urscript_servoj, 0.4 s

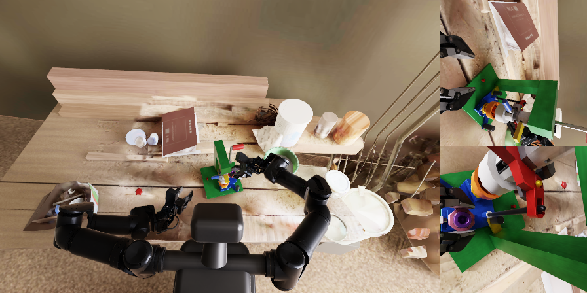R joints 111 -139 -88 -81 -48 18 38, 519 -82 79, 11 68 -72, 99 -16 0, 36. L joints 95 102 42 -144 63 -12 49, 352 160 171, 84 -34 -42, -38 -93 0, 47. Camera -110 -7 1276, 56 0 -83, 4 -100 2
servoj([1.9415, -2.4322, -1.5356, -1.4059, -0.8316, 0.3097, 0.6551]) # right
rq_move(170) # right
servoj([1.6548, 1.7777, 0.7341, -2.5055, 1.0949, -0.2119, 0.8550]) # left
rq_move(142) # left

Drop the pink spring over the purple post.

servoj([1.9604, -2.4468, -1.5307, -1.3754, -0.8225, 0.2864, 0.6530]) # right
rq_move(204) # right
rq_move(140) # left
